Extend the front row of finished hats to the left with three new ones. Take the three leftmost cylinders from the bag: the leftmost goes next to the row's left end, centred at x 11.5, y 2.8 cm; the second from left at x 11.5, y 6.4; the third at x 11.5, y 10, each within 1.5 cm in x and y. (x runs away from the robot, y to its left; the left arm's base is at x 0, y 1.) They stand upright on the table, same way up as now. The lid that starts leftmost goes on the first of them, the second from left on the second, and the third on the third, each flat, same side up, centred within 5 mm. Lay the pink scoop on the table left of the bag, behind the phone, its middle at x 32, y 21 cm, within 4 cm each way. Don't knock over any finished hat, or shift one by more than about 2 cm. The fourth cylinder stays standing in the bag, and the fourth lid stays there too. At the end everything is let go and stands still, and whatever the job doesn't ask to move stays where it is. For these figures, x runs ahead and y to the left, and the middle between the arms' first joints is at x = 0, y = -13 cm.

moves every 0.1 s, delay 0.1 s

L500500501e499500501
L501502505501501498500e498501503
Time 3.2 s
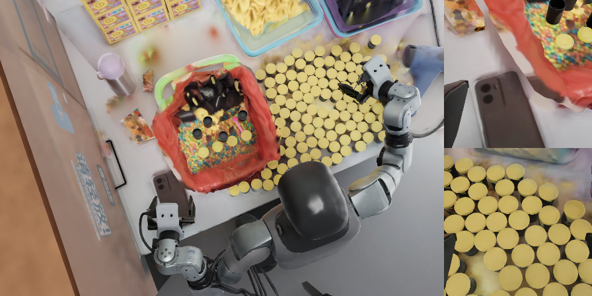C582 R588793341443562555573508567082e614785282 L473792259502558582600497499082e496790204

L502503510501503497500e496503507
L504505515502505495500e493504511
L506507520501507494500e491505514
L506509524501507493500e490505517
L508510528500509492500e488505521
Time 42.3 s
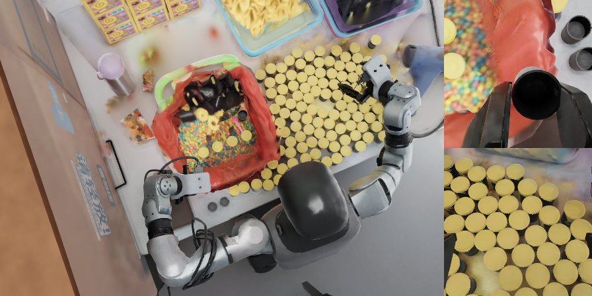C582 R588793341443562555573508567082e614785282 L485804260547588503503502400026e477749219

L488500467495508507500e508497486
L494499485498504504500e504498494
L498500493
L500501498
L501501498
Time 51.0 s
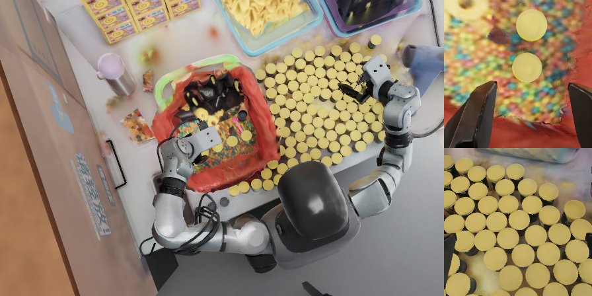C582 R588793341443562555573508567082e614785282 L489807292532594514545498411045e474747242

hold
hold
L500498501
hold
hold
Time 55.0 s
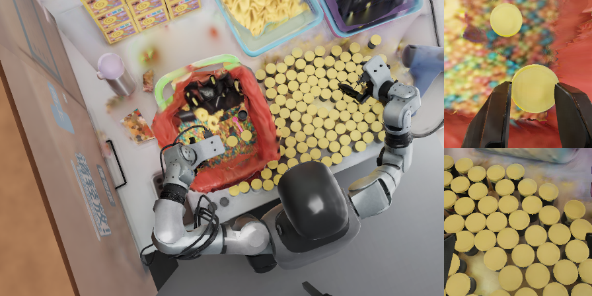C582 R588793341443562555573508567082e614785282 L490809286532594511536498407026e474747238

L501499502
hold
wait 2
L501500496500502499500e500501497
L503500487500506497500e499503488
L507500473501513495500e500505475
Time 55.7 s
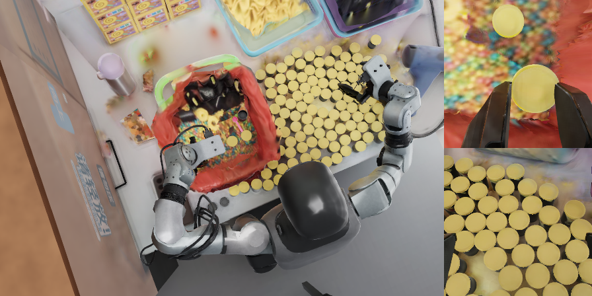C582 R588793341443562555573508567082e614785282 L491808285533594511534499406026e474747235

L510500459502519495500e502507464
L514499450502524496500e506506458
L516499446501527498500e510504458
L516498448501527499500e513503462
L513500453499523500500e513502469
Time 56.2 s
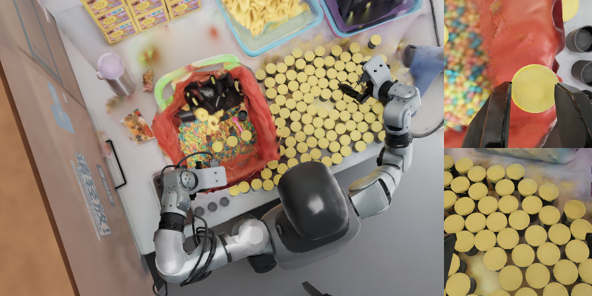C582 R588793341443562555573508567082e614785282 L495807264539592502502501400026e477749220

L511502465498516500500e510501480
L507502481497509500500e505500491
L504501492499504500500
L503501496
L503502495
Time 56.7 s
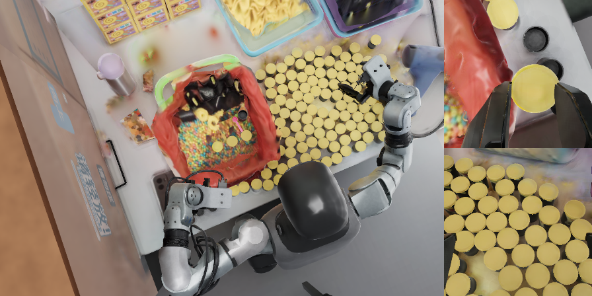C582 R588793341443562555573508567082e614785282 L496807258537593498491501400026e479750214

L503502496498500498500
L503502496498500498500
L502502497
L501501498
hold
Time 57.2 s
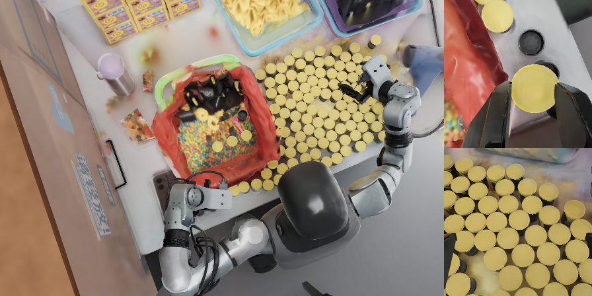C582 R588793341443562555573508567082e614785282 L497808257538592496491500400026e479750214

hold
hold
L501502500499499500500e499499501
L504507502499496500500e498498504
L508513504499492500500e497496507
L511519506500489501500e496495510
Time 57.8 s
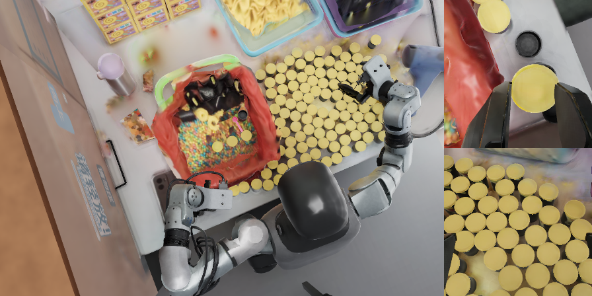C582 R588793341443562555573508567082e614785282 L499811257539592496497496400026e478749216

L512523506501487502500e495496512
L512524505502486503500e495498512
L511524504503487504500e495500512
L509521502503489504500e495502511
L507516501503491504500e496503508
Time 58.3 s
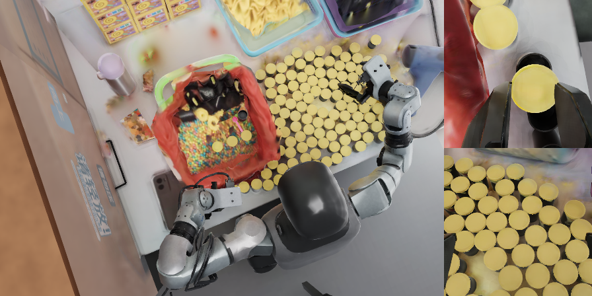C582 R588793341443562555573508567082e614785282 L504822256536593502515496401026e476749220

L504509501503494504500e498502504
L502504501502497502500e499501502
hold
hold
hold
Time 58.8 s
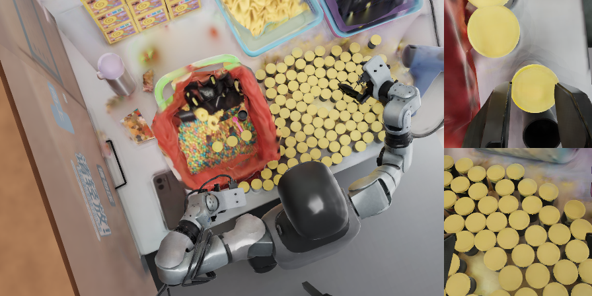C582 R588793341443562555573508567082e614785282 L504824256534594505519499402026e476750222

hold
hold
L501499500501501500515
L501499500500501500515
L500500500500501500510
hold
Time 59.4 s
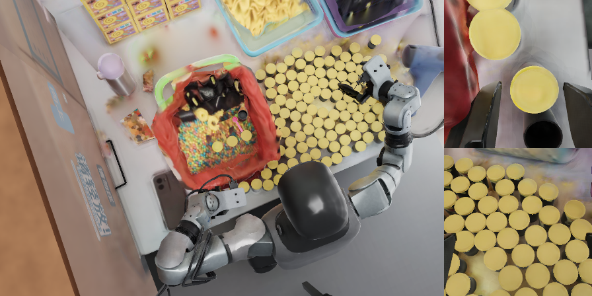C582 R588793341443562555573508567082e614785282 L505824256534594506519499402040e476749222

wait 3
L499494500500503501500
L499488499500506500500
L499483500501508500500
L501487499500507500500
L498487499500506499500
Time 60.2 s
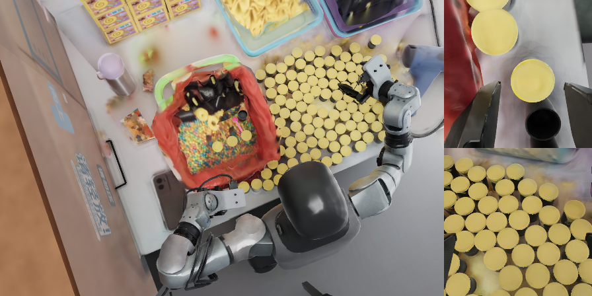C582 R588793341443562555573508567082e614785282 L504820256534594503512499401040e477748219

L495487499500504498500
L491485499501503497500
L492486500501502497500
L494486503501504497506
L495486506500505497506
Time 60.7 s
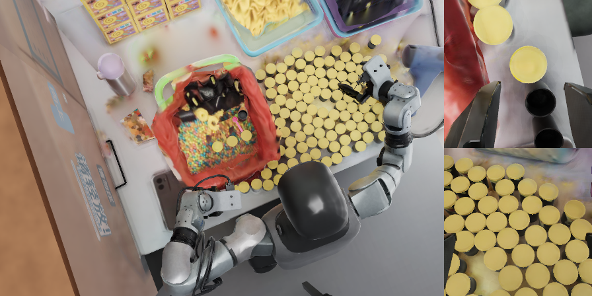C582 R588793341443562555573508567082e614785282 L501814256537593501505499400043e479746216

L494485508500506497500
L494485508500505496500
L493485509500505496500
L495489507500504497500
L498494505
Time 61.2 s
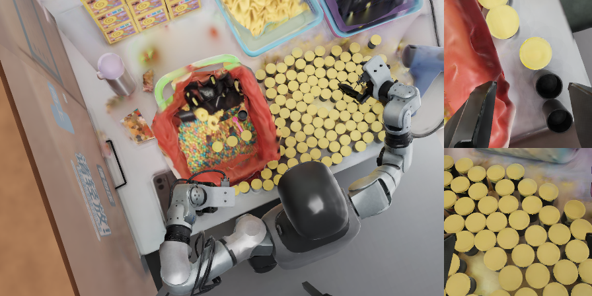C582 R588793341443562555573508567082e614785282 L498809259540592497496498400045e479746217

L500497503
L501498502
L501498502
L500498502
L500499502
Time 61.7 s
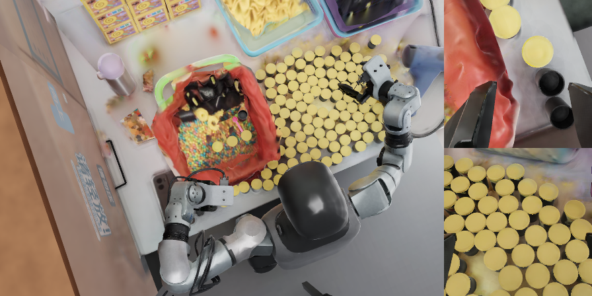C582 R588793341443562555573508567082e614785282 L498808259541591497495498400045e478747218

hold
hold
hold
L502500504501498499500e499501501
L506499516503493495500e496504506
L511499530504487491500e492507514
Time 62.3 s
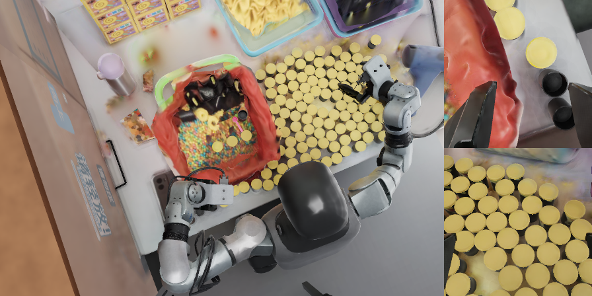C582 R588793341443562555573508567082e614785282 L499808261542591500498501400045e477747220

L514500542504481487500e489509524
L514500550502477487500e488508532
L511500554499474490500e490504539
L506502552495473495500e494497544
L498508542489473501500e500489545
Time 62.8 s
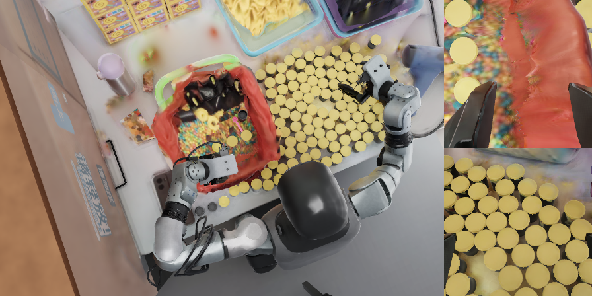C582 R588793341443562555573508567082e614785282 L506806285553582520527506404045e474749233

L490514530486473507500e505485542
L483511523487475512500e509482536
L479506516489478515500e512480529
L478504510492483514500e511482521
L482502505494488511500e508488512
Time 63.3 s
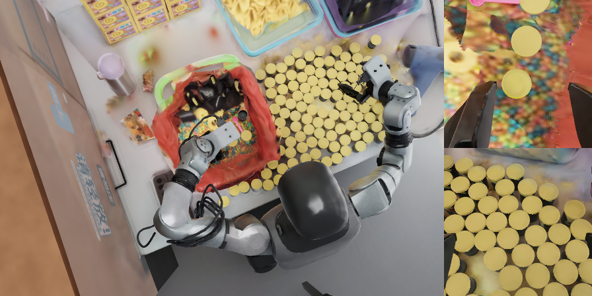C582 R588793341443562555573508567082e614785282 L502808295533592520556498417045e477743248

L489501502497494506500e504495505
L494500501499497503500
L497498502
L498498503
L498498503
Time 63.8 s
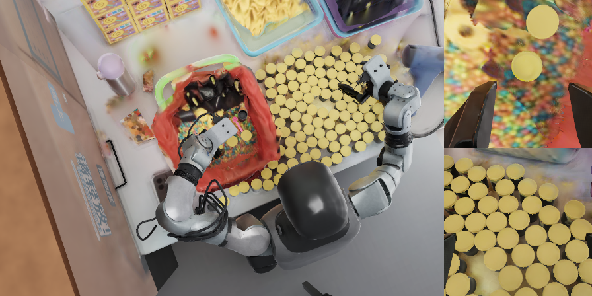C582 R588793341443562555573508567082e614785282 L499809295528594519561498421045e478741250

L498498503
L499498502
L499499502
hold
hold
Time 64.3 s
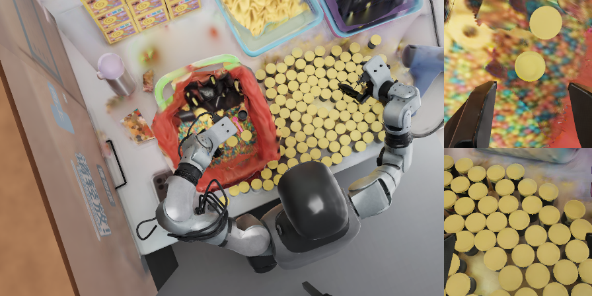C582 R588793341443562555573508567082e614785282 L499809296527594520561499421045e478743252

hold
L500511501e500504504
L500534502e500514514
L502555501e501524522
L502550501e502523520
L500526502e501513510
L499507503
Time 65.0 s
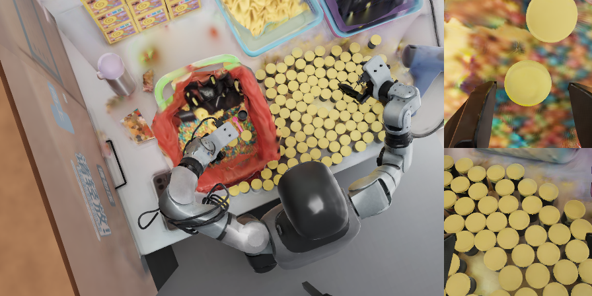C582 R588793341443562555573508567082e614785282 L500826296527594519560499420045e479748257

hold
hold
L499501499
L499502498
L500501499
hold
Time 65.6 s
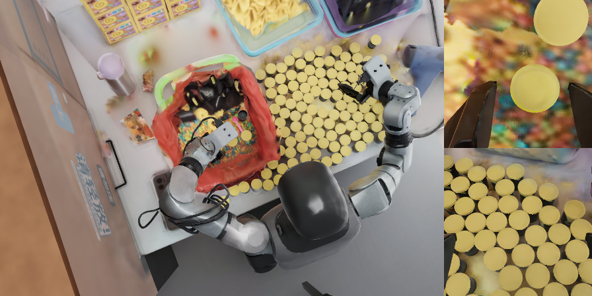C582 R588793341443562555573508567082e614785282 L500826296527594520560499420045e479748257

hold
L500501499500500500475
L500501499500500500475
L499501499500500500485
L499500499500500500494
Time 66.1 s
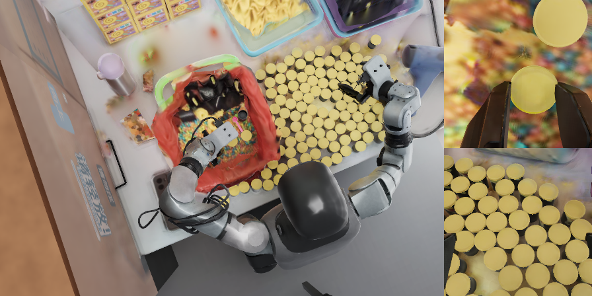C582 R588793341443562555573508567082e614785282 L500826296527594520560499420026e479748257

L499500499500500500494
L500500499500500500494
L500500499500500500504
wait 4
L500495499500502500500e500497498
L500481496500507499500e498490490
L499465491500513499500e496484480
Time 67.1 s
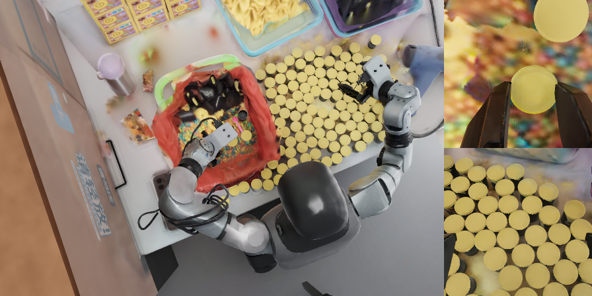C582 R588793341443562555573508567082e614785282 L499822295528594519557499418026e478746254

L500455487500517499500e495482473
L500459483499516500500e496486473
L501471487499513501500e498491481
L502486493499507501500e499497492
L502495498499504501500
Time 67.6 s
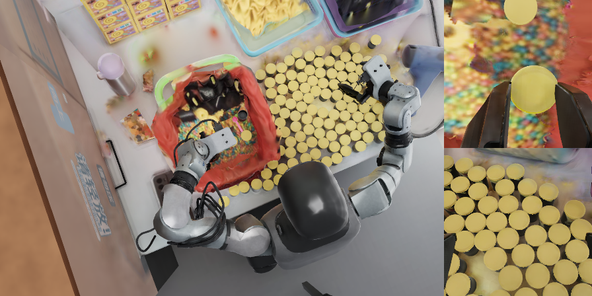C582 R588793341443562555573508567082e614785282 L498809290531594513544498410026e477742246

L502497502
L502498502
L502498503
L501498503
L501499502
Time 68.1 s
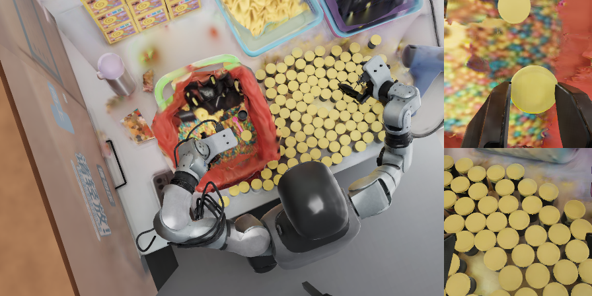C582 R588793341443562555573508567082e614785282 L498808290531594513542498409026e477741246

hold
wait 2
L501499500501500498500e499501498
L502498499502502496500e497504493
L503497496504506493500e495507487
L502495492506510492500e494510481
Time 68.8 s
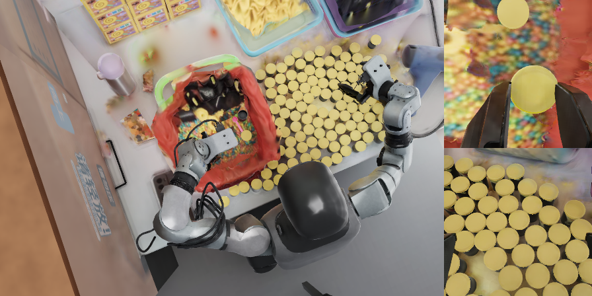C582 R588793341443562555573508567082e614785282 L499808289535593513540498408026e476743243

L501493488508513491500e494511475
L500493481508516492500e495512471
L497494473507519494500e497513468
L494496465506522497500e500512466
L490498459504523501500e504510465
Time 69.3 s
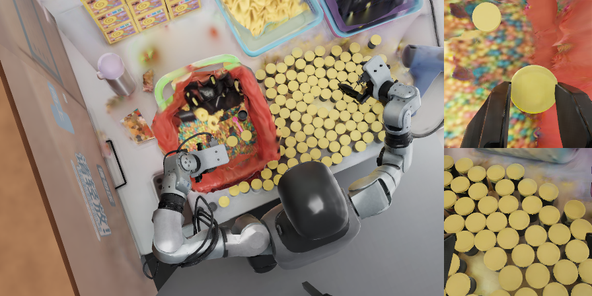C582 R588793341443562555573508567082e614785282 L497807280549586513521503402026e475748230

L487499454503523504500e507507466
L485501451500522507500e509505467
L485504450497520508500e511504471
L487506452494517508500e510502476
L490506460494513506500e509500482
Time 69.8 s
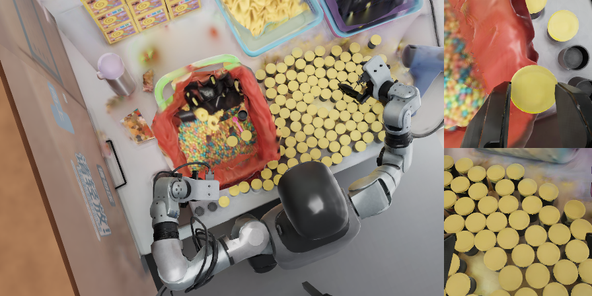C582 R588793341443562555573508567082e614785282 L490807260542591499492503400026e477750218

L494502474496509504500e506500489
L498501488498505502500e503500495
L501500495
L502500498
L502500498
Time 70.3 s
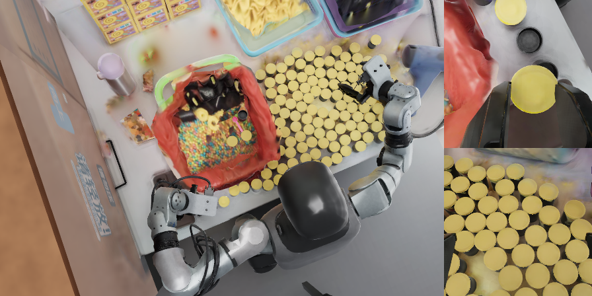C582 R588793341443562555573508567082e614785282 L488808254538592493484499401026e479751214

L502501498
L503501498
L502501498
L502501498
hold
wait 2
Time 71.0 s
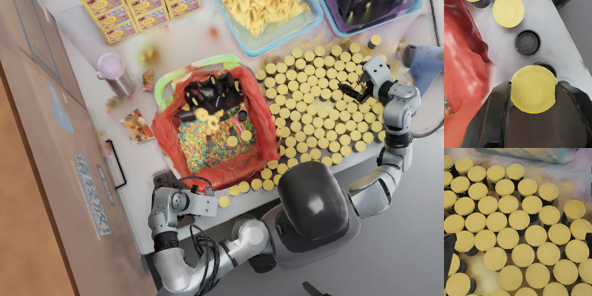C582 R588793341443562555573508567082e614785282 L488808253539592493484499401026e479751214

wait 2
L502502500500498500500e500500499
L506509501499494499500e501501499
L511518501499488499500e501502498
L514526500498484500500e501503497
L516530499499481502500e502503497
L515531497499481504500e502503497
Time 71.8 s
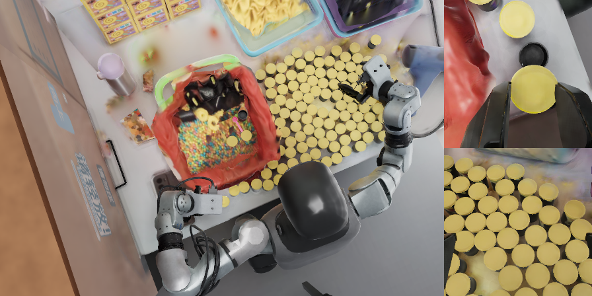C582 R588793341443562555573508567082e614785282 L493817254539592500505498400026e480751213

L512528496500483505500e502503496
L509522496500486505500e501503497
L505514497500491504500e501502498
L503507497500496502500e500501499
L501503499
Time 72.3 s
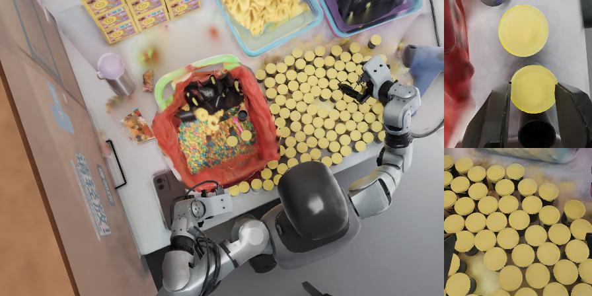C582 R588793341443562555573508567082e614785282 L496824252534594506521499402026e480752212

hold
hold
hold
L501500499500500500520
L501500500500500500520
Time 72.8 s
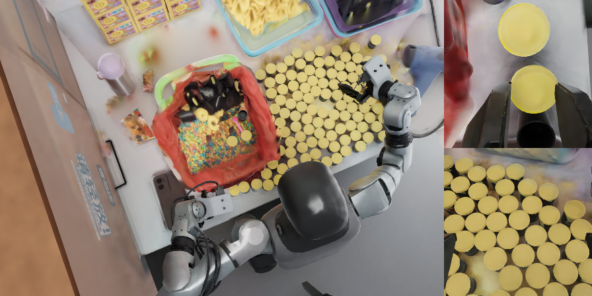C582 R588793341443562555573508567082e614785282 L496824252533594507521500402038e480752211

L501500500500500500513
hold
hold
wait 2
L500494499500503500500
L500488499499506500500
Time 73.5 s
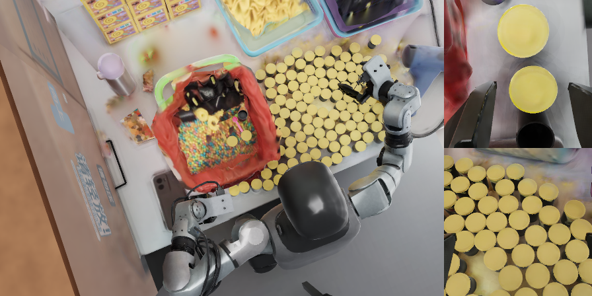C582 R588793341443562555573508567082e614785282 L496824252533594506521499402045e481752211

L500483500500509500500
L500486501500508500500
L497486501501506499500e501493500
L493486501501505498500e501492501
L491484503502504497500
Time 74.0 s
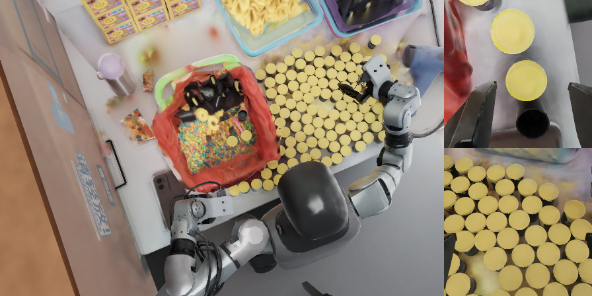C582 R588793341443562555573508567082e614785282 L496818250535594501511497401045e482751210

L490483507503504497500
L492484508502505497500
L493484511502506497500
L494484512501506497500
L495484512501506497500
